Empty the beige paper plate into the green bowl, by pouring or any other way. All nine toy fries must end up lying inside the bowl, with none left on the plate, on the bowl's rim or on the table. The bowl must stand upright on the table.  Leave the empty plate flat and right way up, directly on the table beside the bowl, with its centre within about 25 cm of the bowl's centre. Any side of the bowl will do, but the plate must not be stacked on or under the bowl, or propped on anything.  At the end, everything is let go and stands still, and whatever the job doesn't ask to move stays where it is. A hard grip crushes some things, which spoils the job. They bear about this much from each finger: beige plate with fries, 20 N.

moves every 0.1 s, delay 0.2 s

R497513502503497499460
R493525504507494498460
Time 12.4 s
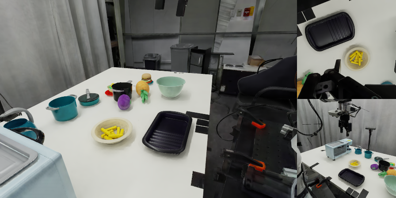C526 R510499359486599493435485425088e626418311

R490538506511490497460
R488547508513488496462
R488549508513487496472
R487549508513487496482
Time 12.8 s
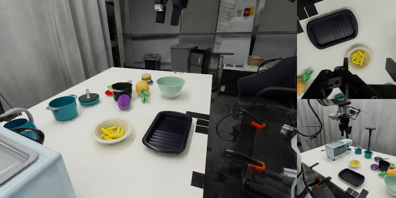C526 R508505359488599498439491422060e624418311

R486548508514487496492
R485547507514487496500
R484546506513487496500
R482546505513488496500
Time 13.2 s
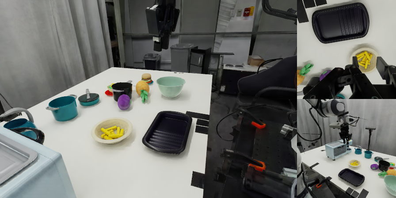C526 R504520361492599510449504414037e616416314

R482545505513489496500
R479544503513490497500
R477544500513490497500
R476543499513490497500
